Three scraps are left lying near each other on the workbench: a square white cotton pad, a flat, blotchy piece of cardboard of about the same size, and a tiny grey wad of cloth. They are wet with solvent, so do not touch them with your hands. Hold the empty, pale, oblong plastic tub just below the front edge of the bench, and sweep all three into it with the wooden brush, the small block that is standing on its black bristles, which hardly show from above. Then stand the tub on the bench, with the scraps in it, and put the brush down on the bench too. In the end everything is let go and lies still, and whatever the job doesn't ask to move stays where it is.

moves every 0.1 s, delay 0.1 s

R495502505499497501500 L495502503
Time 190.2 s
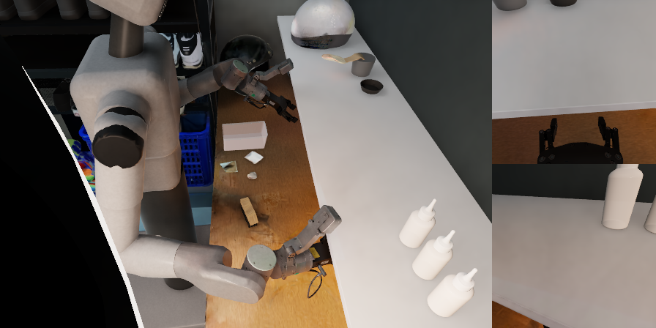C544 R564675350590525536537499407070e428671345 L545680489582557498497501400070e419673501

R489504510498494501500 L490503505499499501500
R481508516497489502500 L482505509498499501493
R475511522496485503500 L477507512498499501493e472489513
R473512523496484503495 L475509514498499502492e469486516
R473512523496484503495 L474509516499498502495
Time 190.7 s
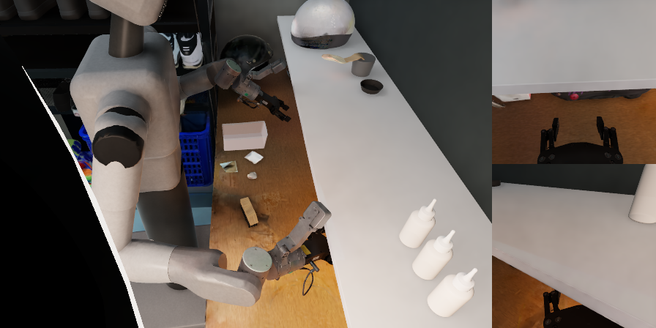C544 R556678357582529549552497415070e425668340 L538682493581558497498498400064e411670504

R473513522495485503495 L475508515498498502493
R473512522495485502500 L474509513498499502495
R473512523496484503500 L475509514498499502494e469480511
R473513523496484503500 L474510514498499502500e470478511
R474512522495485503500 L474509515499498502494
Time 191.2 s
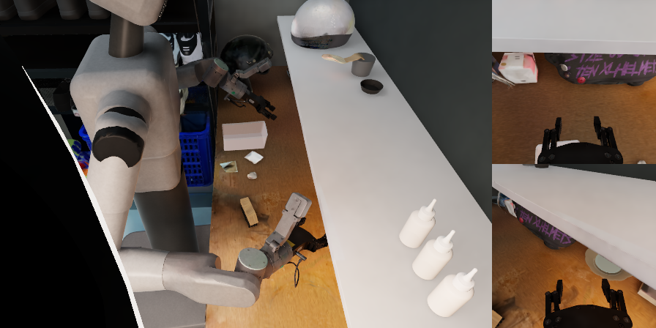C544 R542683369564536568574495433065e422664332 L526686500580560497501493400054e397663507

R473513522495485503500 L473509513498498502500
R473512523495484502494 L474509513498499502494
R473512523496484503494e504488478 L474509514498499502496e474478500
R473512522496484503495e507486475 L474509514498498502494
R472513521495484503500 L473509514498498503495
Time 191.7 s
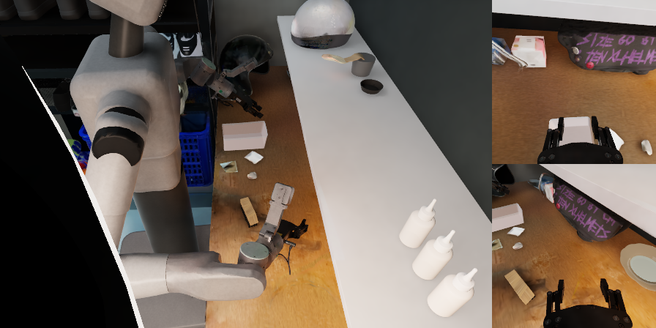C544 R529689381542544579590494456060e423660324 L513690507578562497503490401046e383653507

R472513522495484503500 L474509513497499502493
R473511523496484502500 L475508513498499502495
R474510523496484502500e517487478 L473510515498498503494
R476509520496485502500e520485477 L476509513498498502500
R484507510496490501500 L484507510
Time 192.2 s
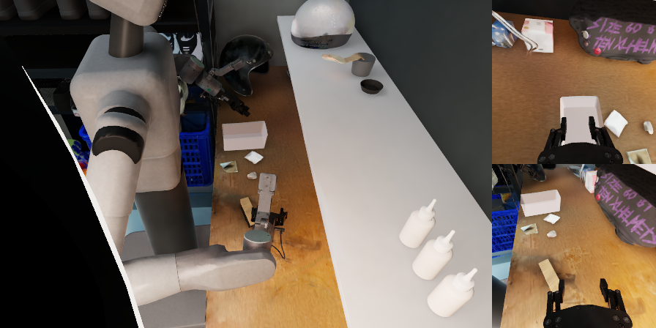C544 R515695393516552584598497483059e428656316 L501694513576564495506486401037e373644504

R488505510497492501494 L487505508499499501500
R487505511498492501494 L487504507
R488504510498493501500e515490488 L487505507499499501500
R491504508498494501500e515488485 L490504506
R492505504498495501500 L493502505
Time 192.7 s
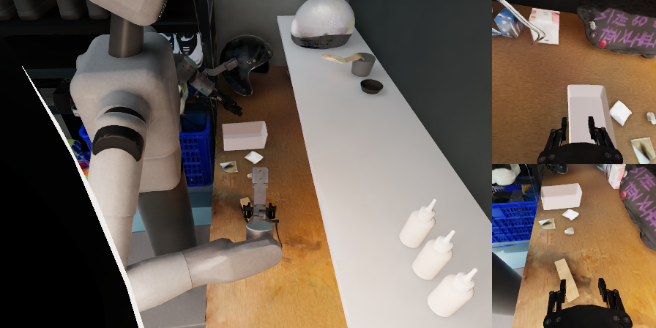C544 R509698398503555583600499497054e434653311 L495696516576565495507484401036e369640502

R494503505499496500500 L493502504499499501500
R494503505499496500500 L494502503
R494502505499496501500e511493492 L494502503
R495502504499497501500e512491491 L494502503
R496503502498497500500 L495502503
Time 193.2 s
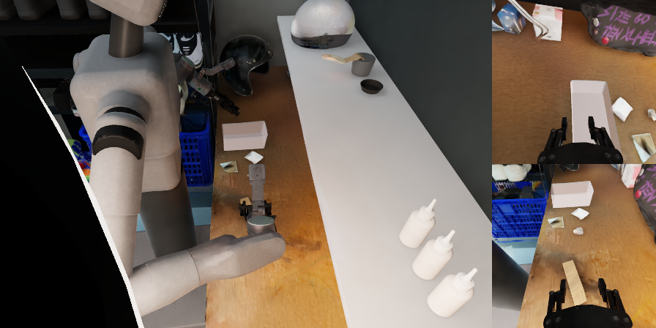C544 R505699401497556582600500504054e439651309 L492697518575566495508483402036e368638501

R498502502 L497501502
R499501500 L498501501
hold
hold
hold
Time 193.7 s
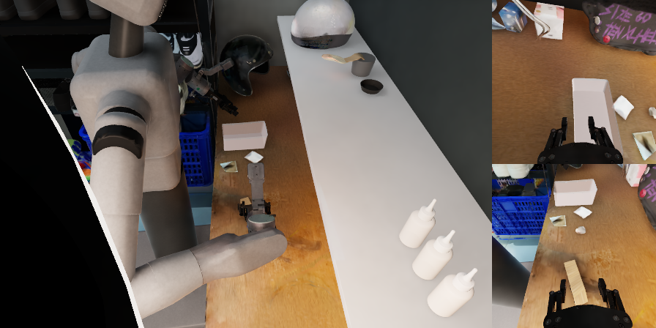C544 R505699402496557582600500506054e441650308 L491697518575566495508483402036e367637501

hold
R497507504500495500500 L504507501
R495513508500491500500 L507514500
R496518514501487500500 L512521500
R495521518501484500500e535508512 L514525500501499500500
R497521517501486500500e534505510 L513525499
R500519513500489499500 L511523497
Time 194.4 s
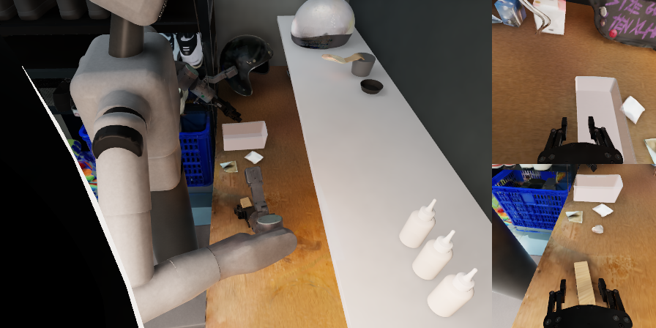C544 R500709407478557579597501526054e450653312 L494707519575566496509484402036e371642503

R502511508500495499500 L506513498
R501508507 L504510498
R500511504e511495498 L504512499
R499510504e512492495 L503511499
R501506498 L502505499
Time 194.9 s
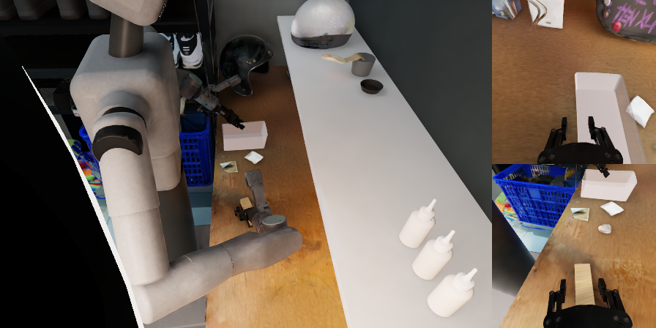C544 R500715410473557578595500533054e456654314 L497714518575566496509484402036e374646504

R503501499500500499460 L501501500500500500464
R501500500500500500460 L501500501500500500464
R500500501500500500460 L501500501501500500476
R500500501500500500474
R500500501500500500474
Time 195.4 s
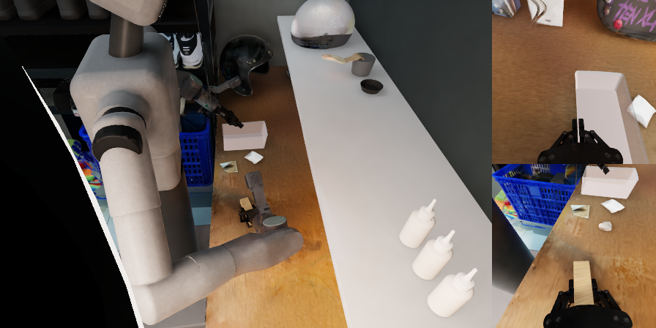C544 R500716410473557578594500533028e458653314 L497715518575566496509484402002e374646504

R500500500500500500474
hold
R500494500 L501494500
R500488500 L500488500
R500483500 L500484499
R501483500e507487490 L500485499
R501489500e507489492 L500491499
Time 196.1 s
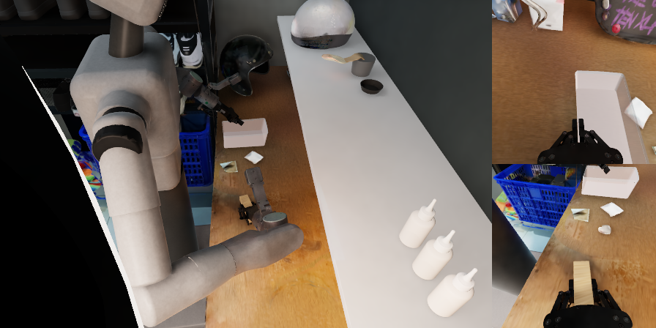C544 R500712410473557578595501532028e458652312 L497711518575567497509485402002e374645504

R502497498 L500496500
hold
hold
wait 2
R502499504 L493500497
R504499508500501500490 L486500496
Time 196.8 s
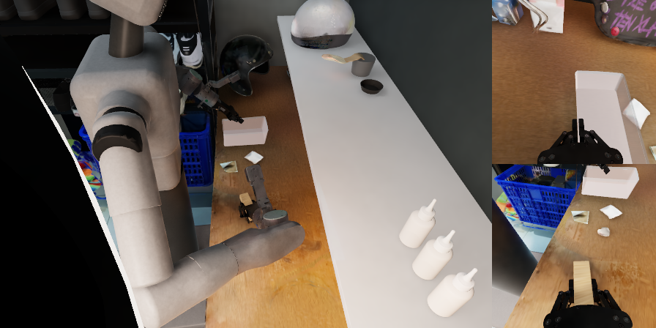C544 R500710410473557577594500533028e460650311 L497710518575566497509485402002e373644503

R506499516500503500490 L474501494499501500498
R507500520500503500490 L467501493
R507499522501503500490 L462502493500501501498
R509499523501503499490e509505509 L463501492
R508500522500503500490e509505510 L463502492500501501498
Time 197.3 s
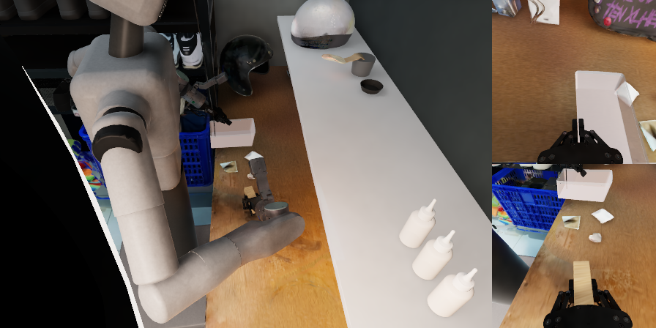C544 R504710418477557579596500528028e462653315 L483710514575566495507484401002e364634497

R508499521500503500490 L462502492
R509498522500504499490 L462502493500501500498
R508499522500504500490 L462502492e488482467
R507499523501503500490 L462502493500501501498e490486463
R508499523501503500490 L463501495
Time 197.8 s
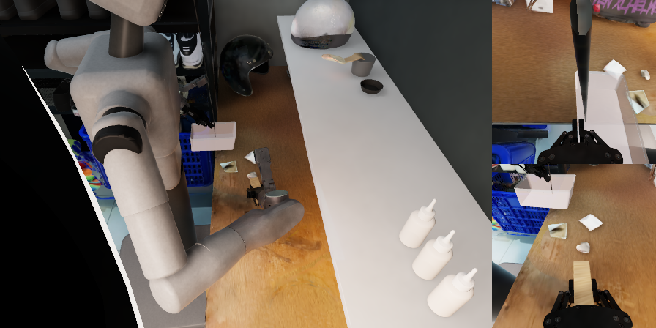C544 R508710428483558580598500521028e465656320 L465710510575566493504484401002e357622486

R508499522500503500490 L463501495500500501498
R508499522500503500490 L461503493
R508499523501503500490 L462503493500501501498e498487470
R508499523501503500490 L462502492e499490469
R508499522500503500490 L469504492
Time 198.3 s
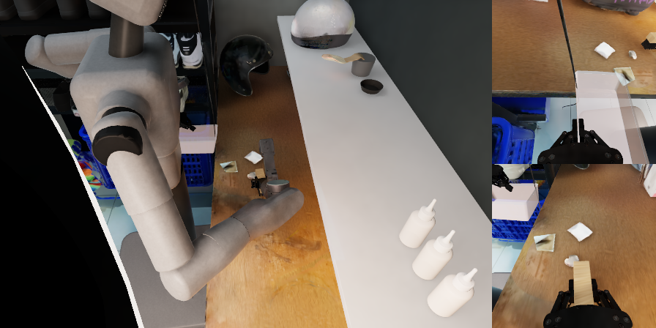C544 R513710439487557581599500515028e468660328 L447710506575566491502484401002e355613473

R508499522500504500490 L473508487500500501498
R507498522501503500490 L485514477
R506499521501503500490 L495518472
R505499515 L501519469
R502499509 L502519469
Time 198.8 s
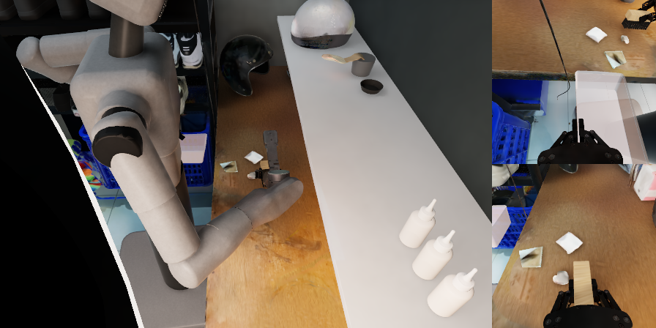C544 R516710449492557582600500509028e470662335 L439716497574567491502485401002e355612465

R501500504 L503519469e500505502
L505519469e499504510
L505520467
L505520468
L505511481e499505513
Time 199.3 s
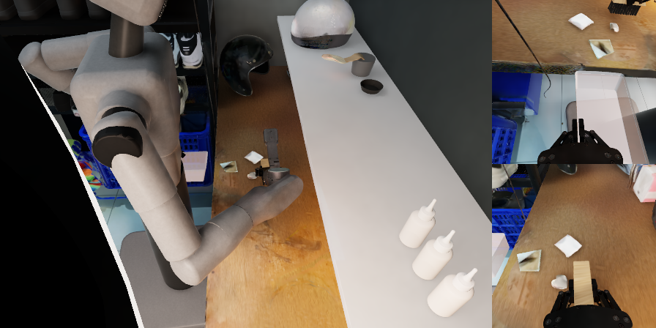C544 R517710450493557582600500509028e470663337 L440726482574567491502485401002e355615464

L505509484e498503521
L503511480
L503512479
L503507487e500505516
L503505490e499504522
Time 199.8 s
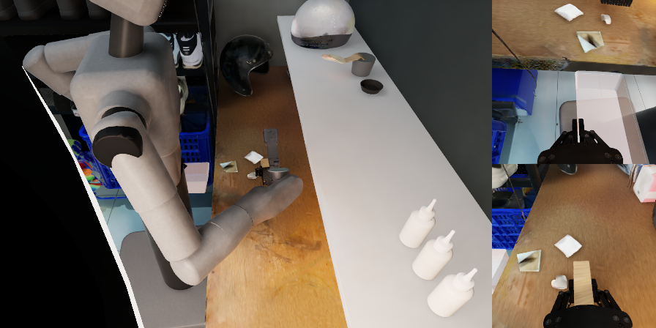C544 R517710450493557582600500509028e470663337 L442731474574567492503485401002e356618468

L502505488
L502505489
L502504492e501505512
L502504493e501505516
L502504491
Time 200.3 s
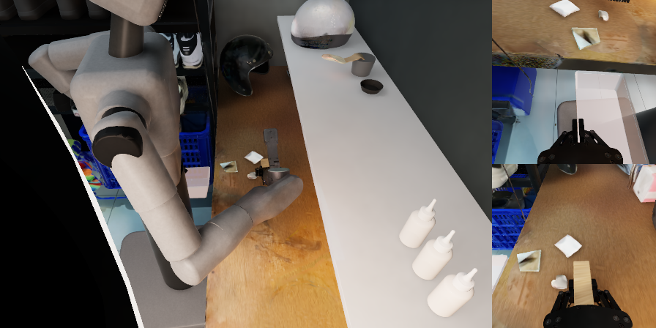C544 R517710450493557582600500509028e470663337 L442734470574567492503485401002e356620474

L501503493
L501502495
L501502496e501503511
L501501497e501502512
L501500497
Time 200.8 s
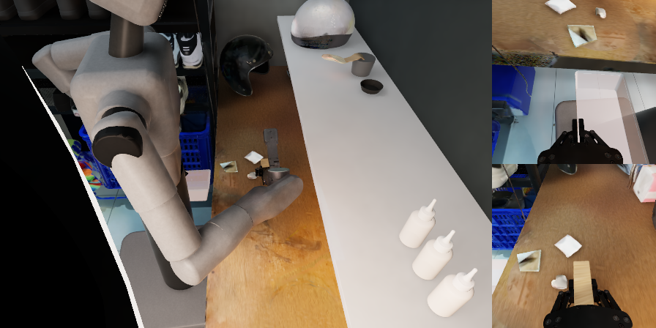C544 R517710450493557582600500509028e470663337 L443735467574567492503485401002e356622477

hold
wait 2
R500506500 L502500499
R500511501 L503500498
R497514501 L505500497
R494514501 L506500496e501503507
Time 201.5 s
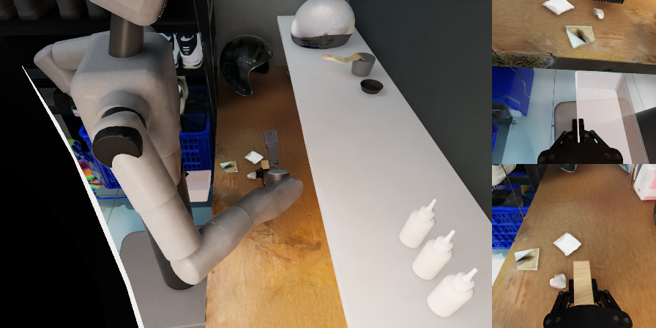C544 R517713450493557582600500509028e470663337 L444735467574566491502484401002e356622479

R484509499 L506499496e501503508
R475503498 L504499496
R466501496 L502500498
R462501494500498500490
R460501493
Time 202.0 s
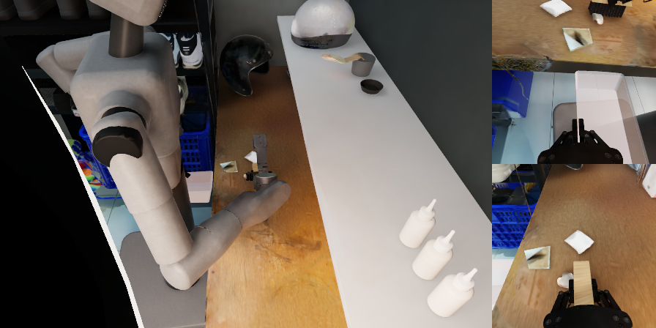C544 R507715450493557582600499509028e464664334 L445735465574566491502484401002e357623481

R461501494
R460502494500499501490 Le501500507
R460501494500498501490 Le501500508
R461501493
R461501494
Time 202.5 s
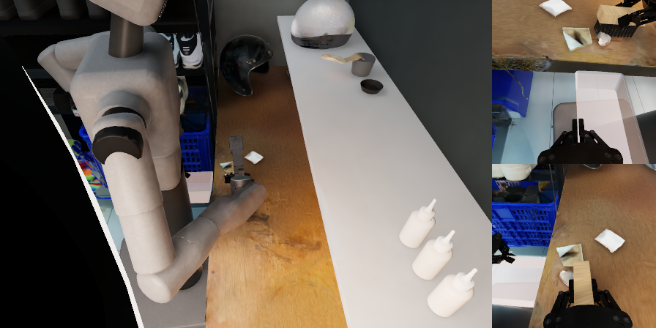C544 R489715448492557582599499511028e454664327 L445735465574566491502484401002e357624482

R460501494e475497489
R460500494e475497490
R474490497
R488482499
R507484508500499500490 L500500505e502500512
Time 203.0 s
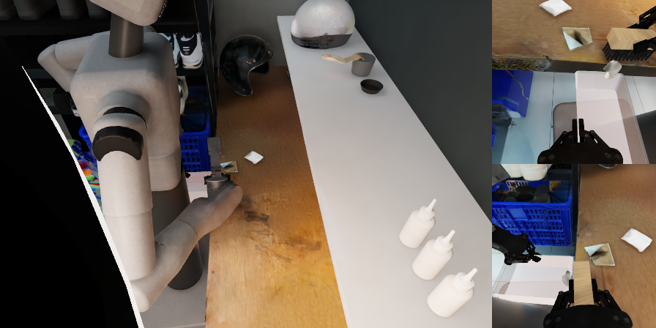C544 R473714446491557581599500511028e446662323 L445735465574566491502484401002e357624483

R520490514 L500499510e502499515
R530494521501499500490 L500499518
R531496523 L500499525
R531497522500499499490 L499500520
R527497520 L498500510
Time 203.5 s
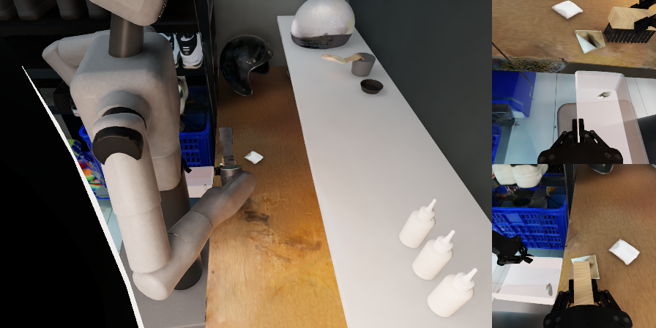C544 R483711454489558581599501513028e453666330 L446735473574566491503484401002e358623488

R521497515 L498500503
R515498512 L499500502
R513499510501499500490
R511499509 Le502500507
R510498508 Le502500508
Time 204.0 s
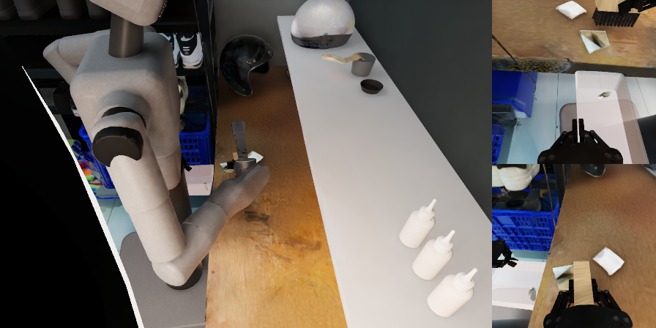C544 R493710460488558581599500514028e460667338 L445735475574566491502484401002e358623490

R507498507
R506498505
R504499503
R504498504
R505499505
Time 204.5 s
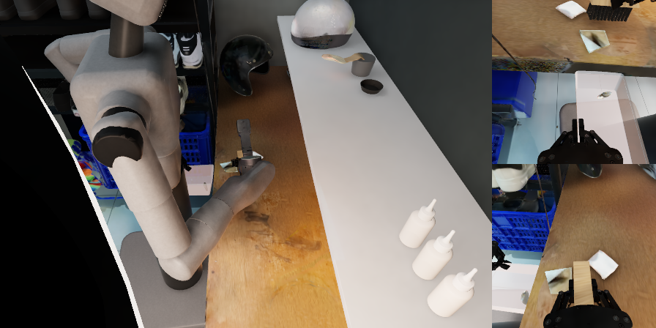C544 R496710462488558581599500514028e463667341 L445735475574566491502484401002e358623491

R505498505
R503498503
Le501500505
Le501500505
hold
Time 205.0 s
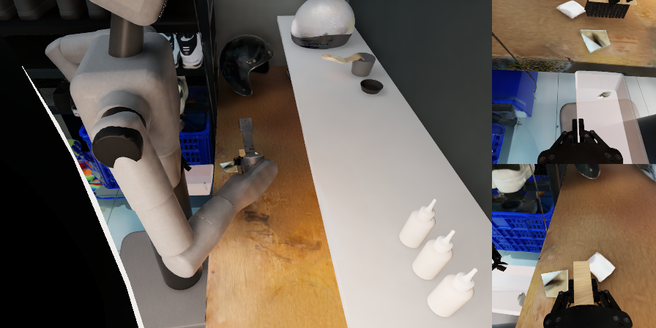C544 R498710464489558581599499514028e464668343 L445735475574566491502484401002e359623492

hold
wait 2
R500506500 L500500499
R500511501 L500500498
R497515501 L500500497
R494515501 L500500496
